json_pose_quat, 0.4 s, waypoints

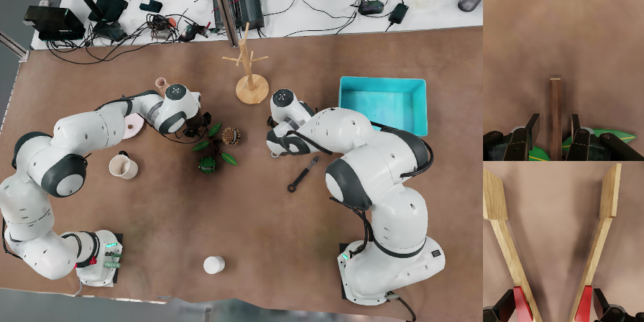R 509 -239 11, 6 -2 -100, -39 -92 0, 89. L 519 129 18, 0 0 -100, 68 -74 0, 41. Camera 31 -244 1247, 27 15 -95, 4 -99 -14
{"right": {"position": [0.509, -0.239, 0.011], "rotation": [0.005, 0.979, -0.200, 0.031], "gripper": 0.089}, "left": {"position": [0.519, 0.129, 0.018], "rotation": [0.002, -0.932, -0.362, 0.000], "gripper": 0.041}}

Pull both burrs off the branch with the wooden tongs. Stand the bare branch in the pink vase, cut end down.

{"right": {"position": [0.510, -0.238, 0.011], "gripper": 0.087}, "left": {"position": [0.520, 0.128, 0.018], "rotation": [0.000, -0.932, -0.363, -0.001], "gripper": 0.036}}
